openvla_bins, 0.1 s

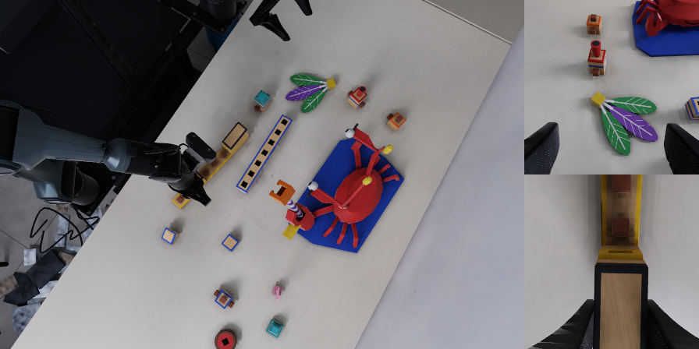R -178 21 907, 0 20 98, 74 66 -14, 31. L 75 -346 852, 61 60 52, -63 76 -16, 78. Camera 964, 0 -21 -98

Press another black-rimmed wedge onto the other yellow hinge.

126 129 130 129 127 128 0 128 128 128 128 128 128 201
